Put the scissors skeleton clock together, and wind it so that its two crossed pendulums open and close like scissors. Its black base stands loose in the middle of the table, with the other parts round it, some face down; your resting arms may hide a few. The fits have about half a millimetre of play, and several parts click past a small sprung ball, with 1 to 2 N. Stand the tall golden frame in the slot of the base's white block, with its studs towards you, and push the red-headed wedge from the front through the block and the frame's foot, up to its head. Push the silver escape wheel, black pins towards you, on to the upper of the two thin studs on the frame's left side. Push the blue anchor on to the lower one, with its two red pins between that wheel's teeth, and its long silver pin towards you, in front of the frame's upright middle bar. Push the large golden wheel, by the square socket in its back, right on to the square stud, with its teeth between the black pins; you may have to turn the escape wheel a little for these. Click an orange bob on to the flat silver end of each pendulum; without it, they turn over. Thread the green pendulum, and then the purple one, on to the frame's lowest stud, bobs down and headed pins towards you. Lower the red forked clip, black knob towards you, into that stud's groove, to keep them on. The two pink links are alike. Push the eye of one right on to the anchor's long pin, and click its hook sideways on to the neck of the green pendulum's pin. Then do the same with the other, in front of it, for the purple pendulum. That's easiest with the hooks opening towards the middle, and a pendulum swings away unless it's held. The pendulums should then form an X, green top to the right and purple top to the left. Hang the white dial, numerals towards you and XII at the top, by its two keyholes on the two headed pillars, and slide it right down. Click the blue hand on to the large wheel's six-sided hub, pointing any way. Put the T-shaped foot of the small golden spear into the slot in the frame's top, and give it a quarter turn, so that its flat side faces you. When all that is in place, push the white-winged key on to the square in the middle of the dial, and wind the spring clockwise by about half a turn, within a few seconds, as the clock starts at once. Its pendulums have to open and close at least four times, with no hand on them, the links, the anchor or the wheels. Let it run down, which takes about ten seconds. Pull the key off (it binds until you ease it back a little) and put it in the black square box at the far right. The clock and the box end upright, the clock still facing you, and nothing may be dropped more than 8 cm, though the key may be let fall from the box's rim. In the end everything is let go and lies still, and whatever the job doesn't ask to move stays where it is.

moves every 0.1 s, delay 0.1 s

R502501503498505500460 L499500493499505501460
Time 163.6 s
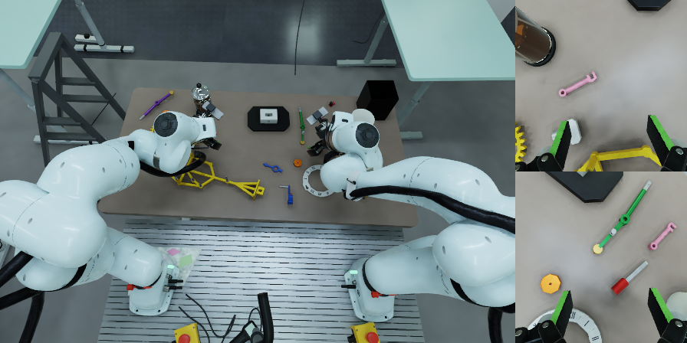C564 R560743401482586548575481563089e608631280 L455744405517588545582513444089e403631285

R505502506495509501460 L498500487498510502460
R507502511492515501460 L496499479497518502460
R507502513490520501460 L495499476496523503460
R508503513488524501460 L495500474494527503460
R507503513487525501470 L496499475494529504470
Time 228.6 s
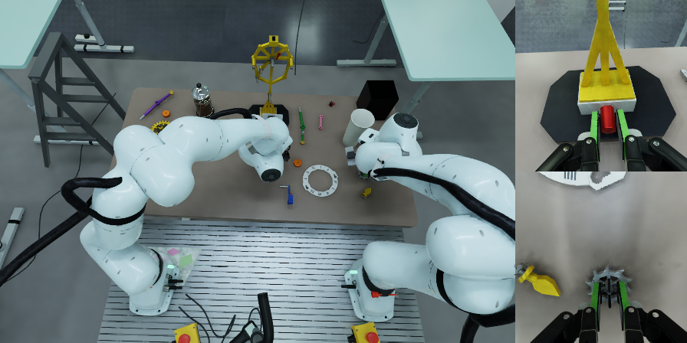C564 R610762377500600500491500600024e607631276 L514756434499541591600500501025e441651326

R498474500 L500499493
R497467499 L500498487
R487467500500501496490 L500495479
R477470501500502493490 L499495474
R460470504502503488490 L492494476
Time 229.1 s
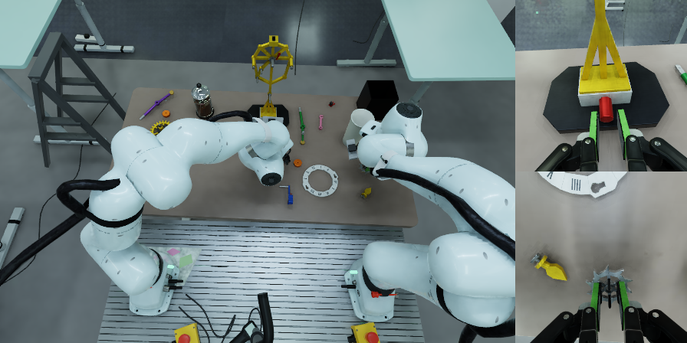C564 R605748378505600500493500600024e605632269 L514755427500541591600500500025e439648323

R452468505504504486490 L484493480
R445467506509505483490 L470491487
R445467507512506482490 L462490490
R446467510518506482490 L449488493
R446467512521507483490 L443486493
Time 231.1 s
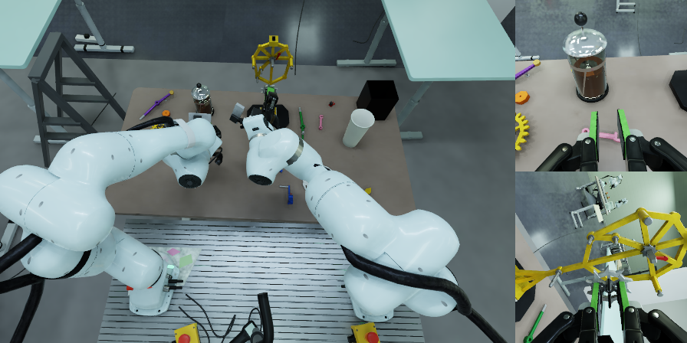C564 R508694424505506600530405504024e566644273 L452738419499541591600500501025e407631294

R484491524507494506490
R495497522503497502490
R496497518
R499499509
R499500503
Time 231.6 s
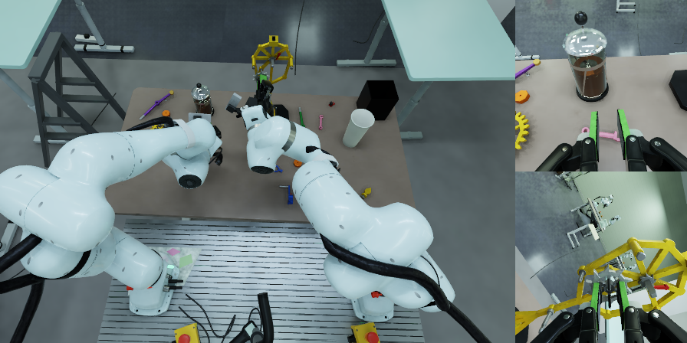C564 R505692433499501600535406501024e560648278 L452738419499541591600500501025e407631293

hold
hold
hold
hold
hold
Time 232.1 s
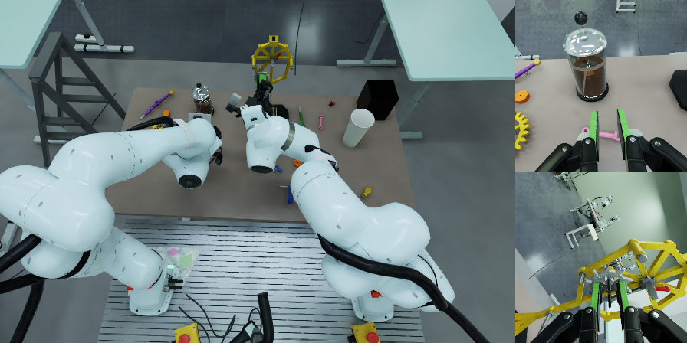C564 R505692433499500600534406500024e559649278 L452738419499541591600500501025e407631293

R501500502
R501500503499500499490
R501500506
R499500507
R499500507
R498501507
R498500507
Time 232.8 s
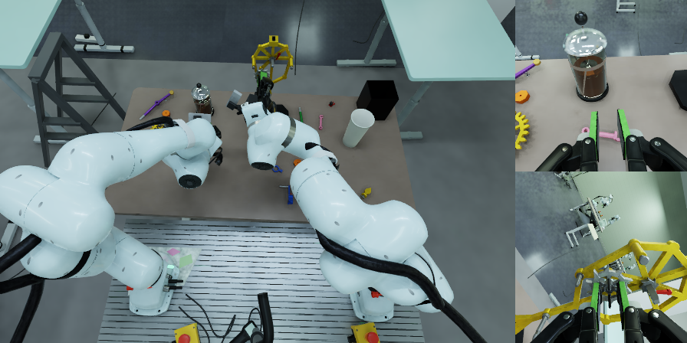C564 R505692436499501600533406501024e558649280 L452738419499541591600500501025e407631293

R499501507
R499500507
R499500508
R499500508
R499500506
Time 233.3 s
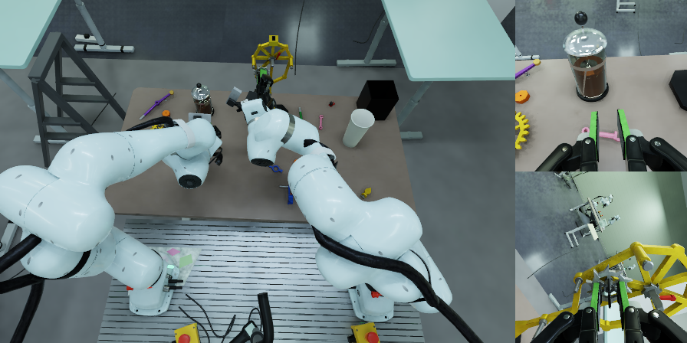C564 R505692439499501600533406501024e556650282 L452738419499541591600500501025e407631293

R499500504
R499500503
R499500502
hold
hold
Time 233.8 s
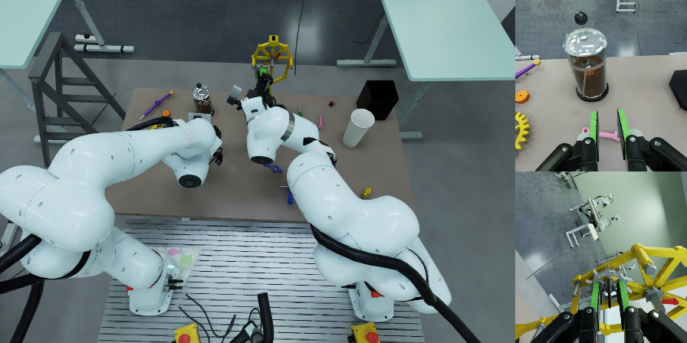C564 R505692440499501600533406501024e556651283 L452738419499541591600500501025e407631293

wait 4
R500500500500500500514
R500500500500500500509
R500500500500500500509
R500500499
R500500493
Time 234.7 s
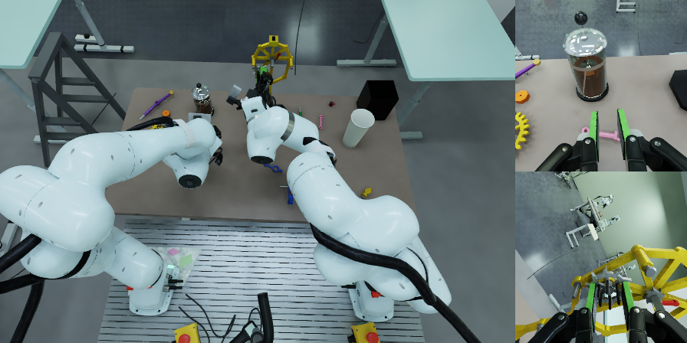C564 R505692440499501600534406501033e556651282 L452738419499541591600500501025e407631293

R500500486
R503501475500501501500
R506502468500502502500
R511510461500506510500
R515519459500510518500
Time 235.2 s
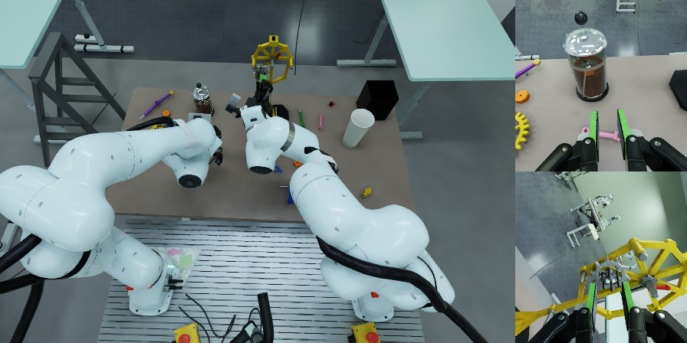C564 R505693429501501600540408500033e560648275 L452738419499541591600500501025e407631293

R519527459497514523500
R520530462494515526500
R520528467488515525486
R519527469485515524486
R517525470481514522489
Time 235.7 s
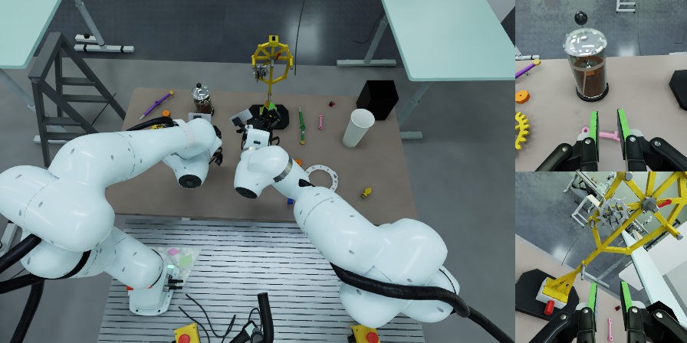C564 R513708410523520595576436495020e568644269 L452738419499541591600500501025e407631293

R516525471479512520500
R515524472476510518500
R515523473475510516500
R514523473473509514500
R512523471472507513500
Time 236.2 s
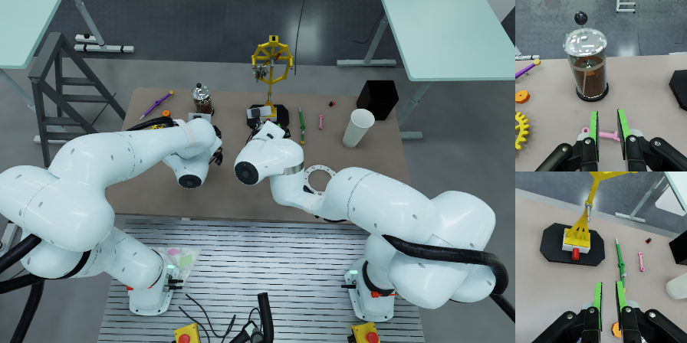C564 R520719397526563573593464498019e586634277 L452738419499541591600500501025e407631293

R512523471470506513500
R513523472470506512500
R513523471469505510500
R512524469468504509500
R511524469468504509500
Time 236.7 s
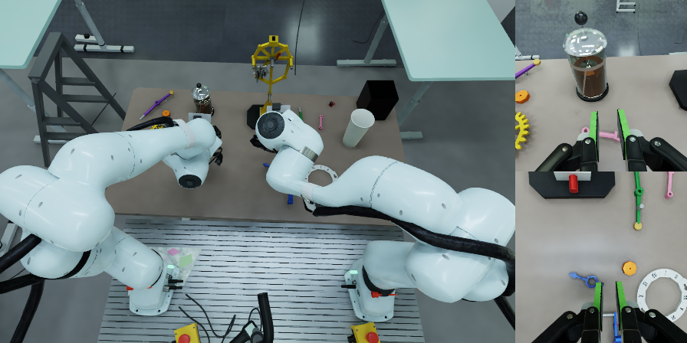C564 R525730382513595528599486500019e593632281 L452738419499541591600500501025e407631293

R512524469468504509500
R512526466469504508500
R513526466469505507500
R512525468474504505500
R510524472479503505500
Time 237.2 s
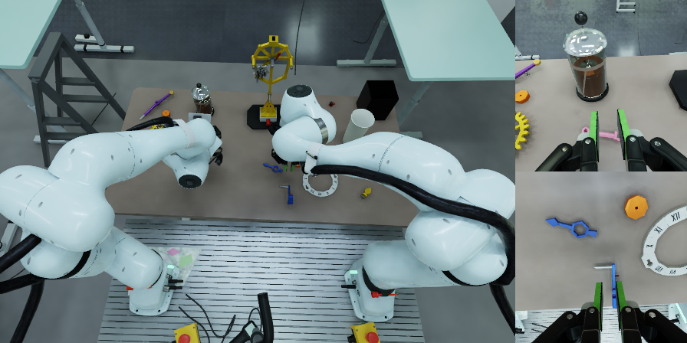C564 R532743367499597475600500494019e597632292 L452738419499541591600500501025e407631293

R505522479488502503500
R502523483494501501500
R499514492
R499507495
R500501497
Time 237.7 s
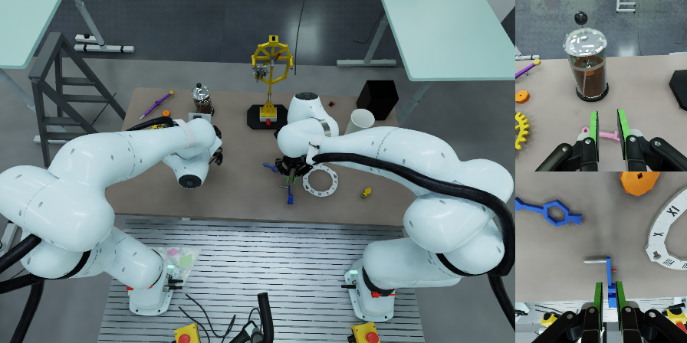C564 R533750362495594466600502491019e597633297 L452738419499541591600500501025e407631293

R501502496
R501502496
R500501498
hold
hold
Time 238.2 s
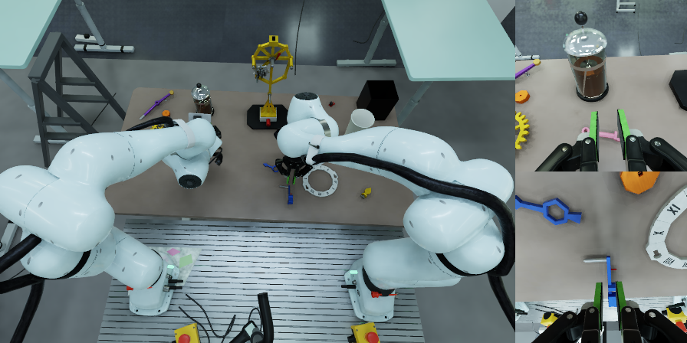C564 R533750361495594465600502491019e597633298 L452738419499541591600500501025e407631293

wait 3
R499512496501499499500
R499523492502499498500
R499528491502499498500
R500522494
R500513497
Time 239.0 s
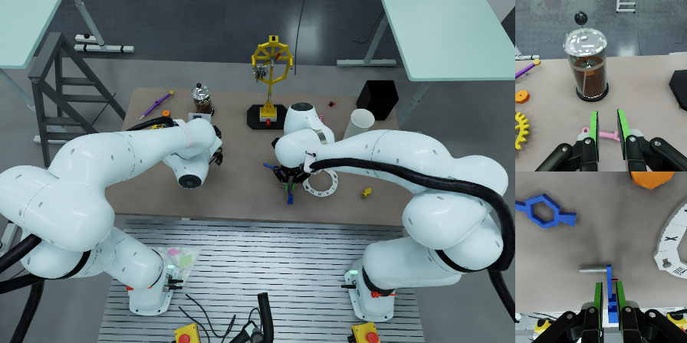C564 R533759357498594466600500493019e597634300 L452738419499541591600500501025e407631293

R500510498
R499506499
R499504500
R500502500501500499481
R500501500501500499481
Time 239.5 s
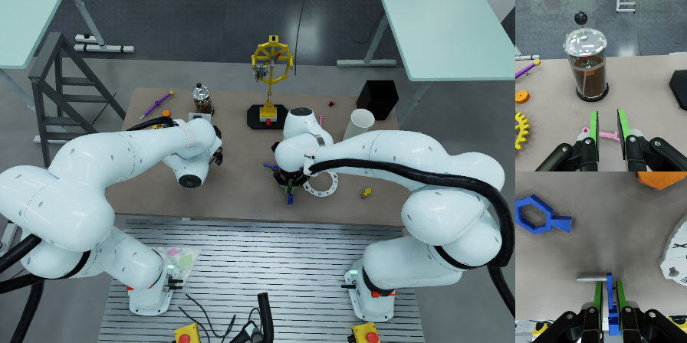C564 R533762356498594466600500493015e597634301 L452738419499541591600500501025e407631293

R500501501501500500485
R500500501501500500494
R500500501500500500494
R500500500500500500494
R500500500
R500494500
R499487500
R499476499
R500471497
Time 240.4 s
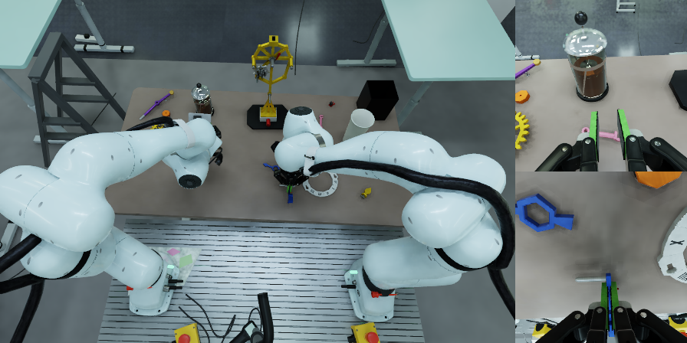C564 R532758357498594467600500493005e597633297 L452738419499541591600500501025e407631293

R502477490501500502494
R504484483502499504494
R508493472505499507495
R509496465507499509495
R510499467507500509495
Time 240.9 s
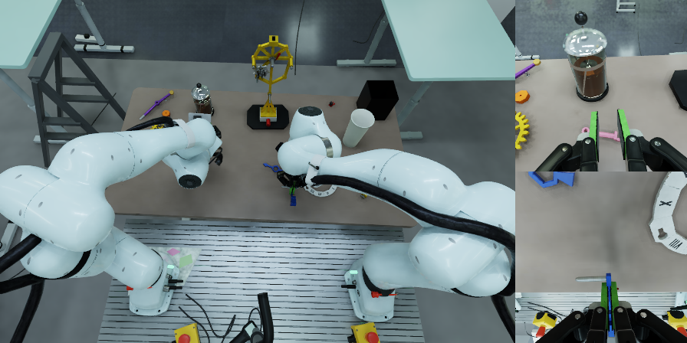C564 R535750347491596473600508495005e597632278 L452738419499541591600500501025e407631293

R509499471506500507495
R508496486504499507495
R511493495504499506495
R512487510505499508495 L508495498499499501500
R511485518506499509495 L517489496498498502500
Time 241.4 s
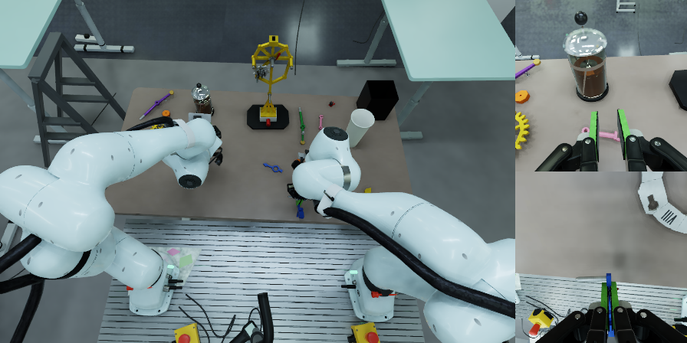C564 R540748341481597483598519497005e601635256 L452738419499541591600500501025e407631293

R512480534510498514495 L532480493495498503500
R513478544513497517494 L538477492492497504500
R511475554516498521494 L544473490488498503500
R508475555517497522494 L548471489485499502500
R498472557518497524494 L551469488483504499500
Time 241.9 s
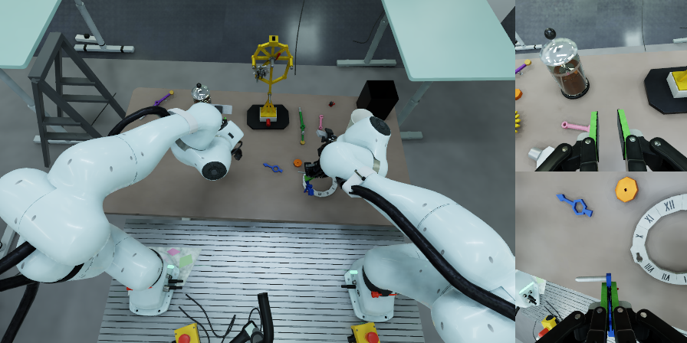C564 R547736365453588506588547510005e606635256 L473725414495555583600505503025e407631289

R491470556518496524494 L552469488483507498500
R481467556518496524494 L553469488484511494500
R477466555518497523494 L552471488486513492500
R473465553517497522494 L551471489489515490500
R470465551517497522494 L549472489492515490500
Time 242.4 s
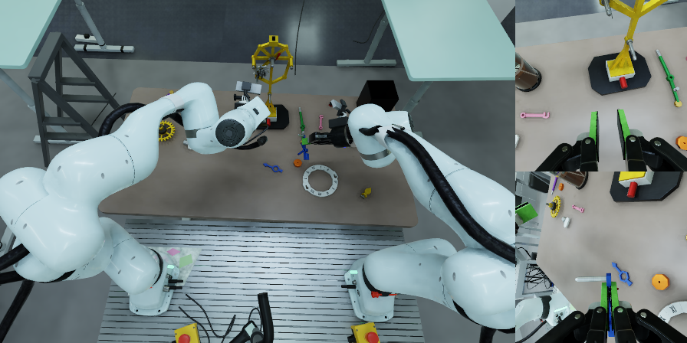C564 R540719394422557527563570534005e610632272 L500708407517573566598493482025e407631289

R467464549516497521494 L543478491495512491500
R467465549515498520494 L535482494497509493500
R468467543513498516494 L524492498499506496500
R470471538511498513494 L519497501499504497500
R478479527507499508494 L512507506
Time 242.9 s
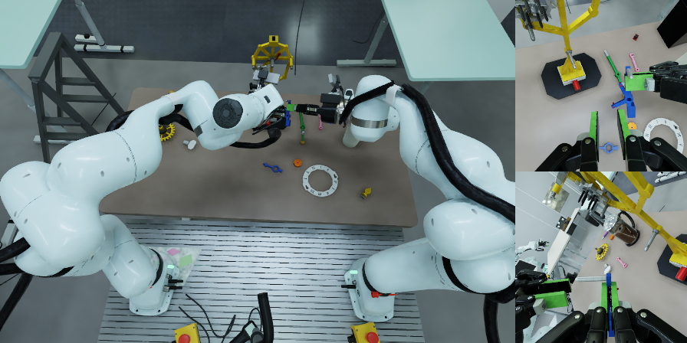C564 R525703416409523534539574555005e607631290 L517699403535573559593481468025e408631292

R484484520504499506494 L510511509
R493491509502499503494 L505509507
R497495503 L502503503
hold
R499498500
